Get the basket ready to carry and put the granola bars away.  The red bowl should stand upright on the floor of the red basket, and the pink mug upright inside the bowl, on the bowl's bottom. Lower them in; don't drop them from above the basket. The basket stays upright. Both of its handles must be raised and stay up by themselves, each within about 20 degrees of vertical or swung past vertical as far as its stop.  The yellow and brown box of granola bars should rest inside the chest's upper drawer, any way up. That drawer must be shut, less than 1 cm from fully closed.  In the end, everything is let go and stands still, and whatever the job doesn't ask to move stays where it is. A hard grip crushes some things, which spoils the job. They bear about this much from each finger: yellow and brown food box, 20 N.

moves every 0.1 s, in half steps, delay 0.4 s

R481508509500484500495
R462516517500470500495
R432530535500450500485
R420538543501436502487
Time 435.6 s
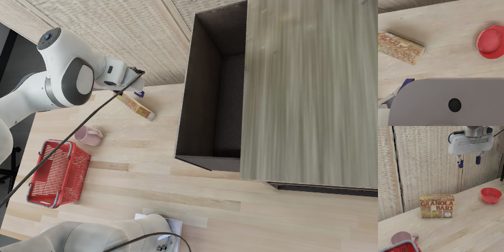C560 R382654344500600499596499472079e373548237

R413548546501432502487
R415552545501432502492
R415558545500432500500
R416560547500432500500
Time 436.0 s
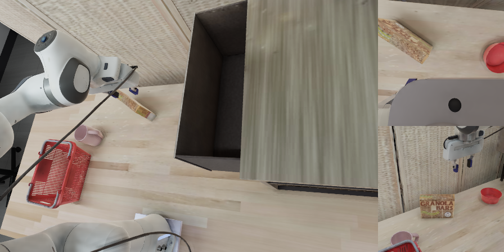C560 R372658348501600499600499501069e372549242

R429556540500440500500
R440550534501450502500
R462532523501466502500
R473520515500480500500
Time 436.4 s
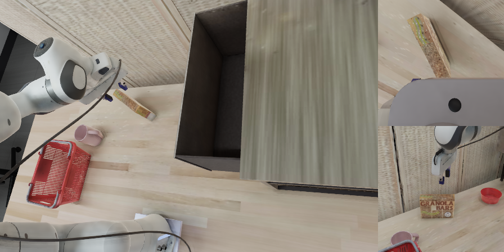C560 R354670356501600500586499550060e369552256

R491506508500492500500
R497500503
hold
hold
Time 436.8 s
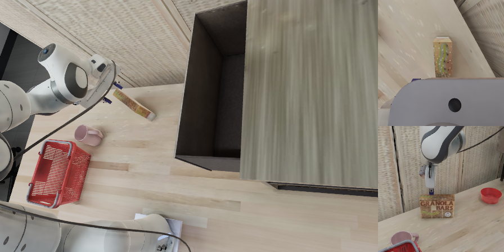C560 R343679362500600500566500575060e365557268

R508516501500498500495
R518532500500498500495
R515550502500498500495
R505554503502500499495
R496542501502500499495
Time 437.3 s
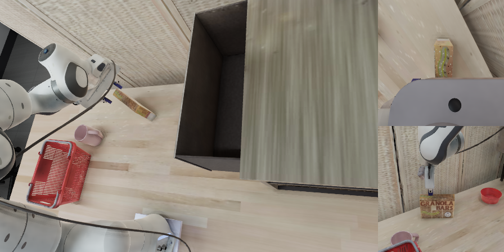C560 R342680362500600500564500577060e365558269

R498530501500500500495
R501512502501500502495
R500502503501500502495
R498500501500500500495
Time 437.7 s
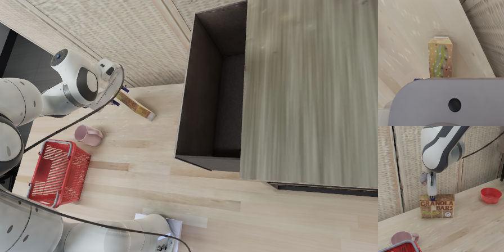C560 R344690362501600500564500577054e365560274

R499500498500500500495
R500500500500500500495
R498500501500500500495
R500500500500500500495
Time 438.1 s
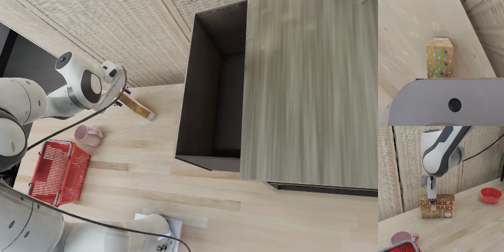C560 R344692362500600500564500577049e365562276

R500500500500500500495
R500500500500500500495
R500500500500500500495
R500500500500500500495
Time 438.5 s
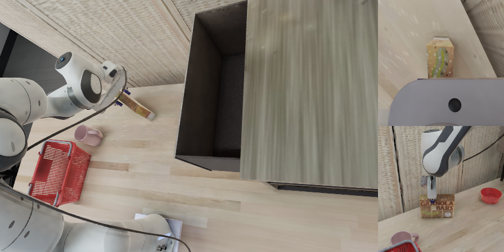C560 R344692362500600500564500577045e365562276

R500500500500500500495
R500500500500500500495
R500500500500500500495
R500500500500500500495
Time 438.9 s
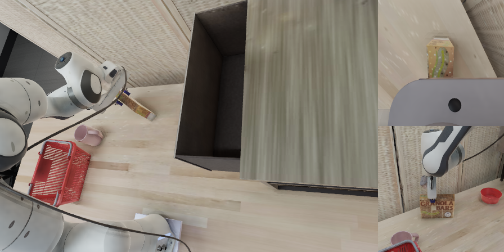C560 R344692362500600500564500577040e365562276

R500500500500500500495
R500500500500500500495
R500500500500500500495
R500500500500500500495
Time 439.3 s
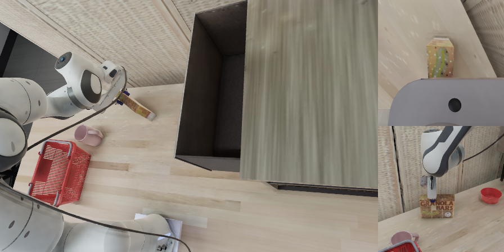C560 R344692362500600500564500577036e365562276

R500500500500500500495
R500500500500500500495
R500500500500500500495
R500500500500500500495
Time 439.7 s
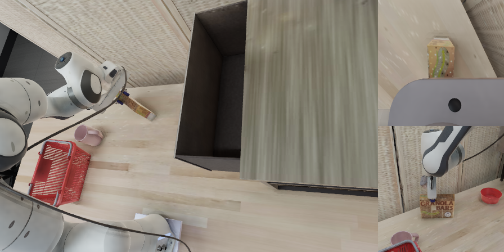C560 R344692362500600500564500577031e365562276

R500500500500500500495
R500500500500500500495
R500500500500500500508
hold
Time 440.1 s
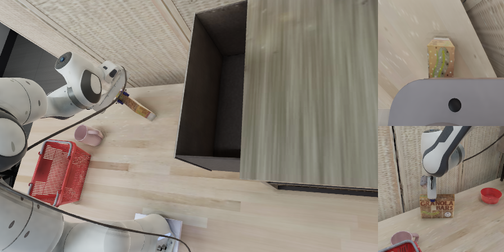C560 R344692362500600500564500577027e365562276

hold
hold
hold
hold
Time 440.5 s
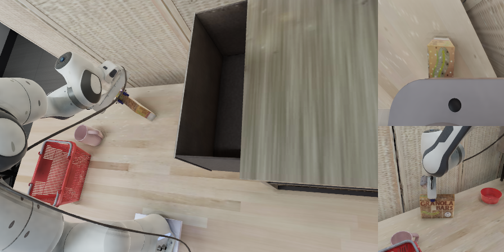C560 R344692362500600500564500577025e365561276

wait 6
R502470499
R504438499
R519392489500504500500
R534374478500506500500
R556376467500514500500
R568386462498520501500
R578398459497520500500
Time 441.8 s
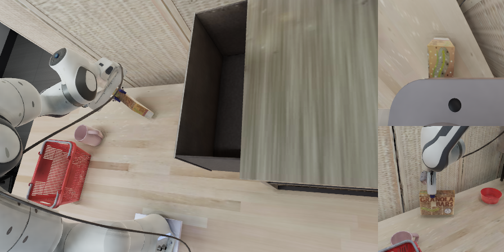C560 R345684363500600500564499576025e366558270

R580400457500520500500
R581400456500520500500
R583398455500520500500
R581398456497522500500
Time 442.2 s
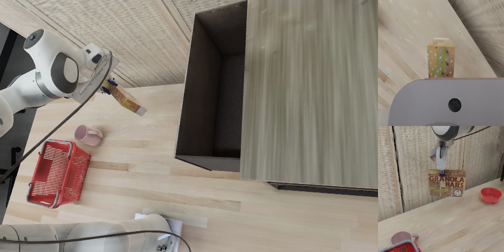C560 R357658357500600500573500569025e369550251

R580398457499522498500
R581398459499520498500
R582398458500520500500
R581398459500520500500
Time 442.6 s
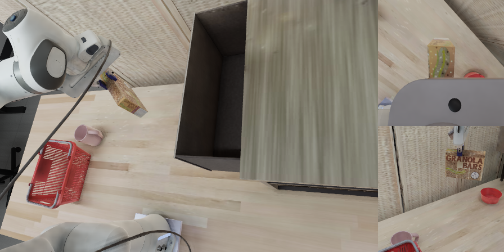C560 R376634347500600500584500555025e372548231

R581398459499520498500
R581398459499522498500
R581398459497522500500
R586402459500522500500
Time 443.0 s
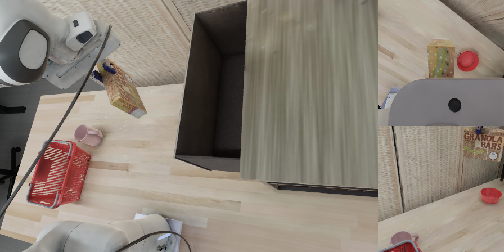C560 R393613338500600501591500541025e372548221

R589406459500522500500
R605422462499522498500
R613434465497522500500
R625458470497522500500
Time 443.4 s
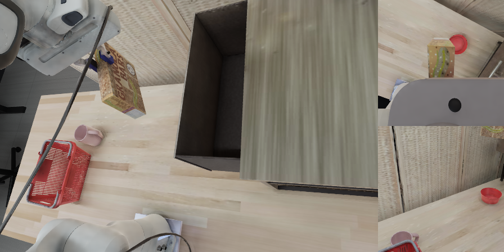C560 R410592330500600501597500525025e373549218

R630470472498524501500
R632490475498522501500
R632502481500520500500
R613510487500518500500
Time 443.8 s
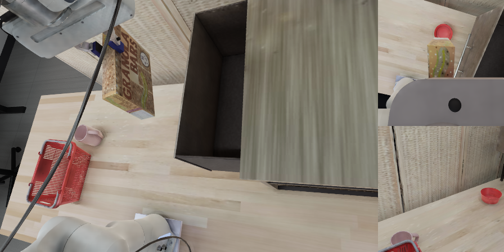C560 R430579323501600501599499510025e375548221

R597510490500514500500
R561504494500508500500
R540504497500506500500
R513500499
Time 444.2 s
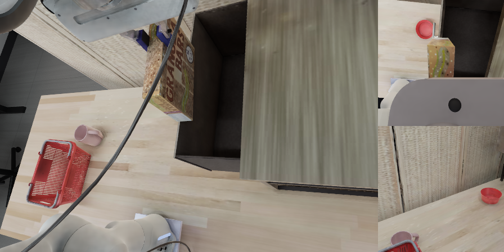C560 R457578317500600500600500494025e380548231

R504498499
hold
hold
hold
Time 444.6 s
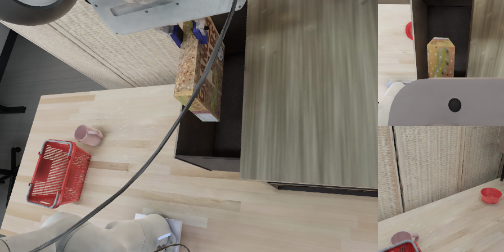C560 R469579316500600500599500487025e384549237

R500530500
R500560500
R499596498
R497604497
R496600495502488499500
R499594498502474499500
